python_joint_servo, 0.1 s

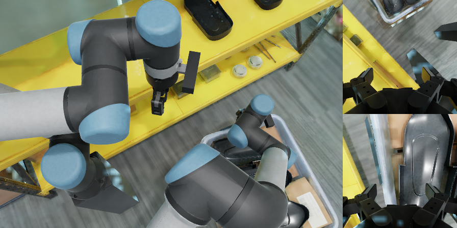R joints -159 -29 76 -137 -90 38, 640 141 -96, 0 0 -100, -29 -96 0, 85. L joints -204 -117 116 -88 -89 17, 325 257 371, 0 2 -100, -66 -75 -2, 85. Camera 186 -28 1004, 19 33 -92, 87 -50 0
right.servo_j([-2.771, -0.514, 1.334, -2.387, -1.569, 0.657])
right.gripper.move(0.085)
left.servo_j([-3.554, -2.047, 2.017, -1.536, -1.556, 0.299])
left.gripper.move(0.085)

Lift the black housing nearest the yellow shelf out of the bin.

right.servo_j([-2.778, -0.472, 1.304, -2.382, -1.550, 0.650])
right.gripper.move(0.045)
left.servo_j([-3.499, -2.042, 2.021, -1.534, -1.564, 0.377])
left.gripper.move(0.045)
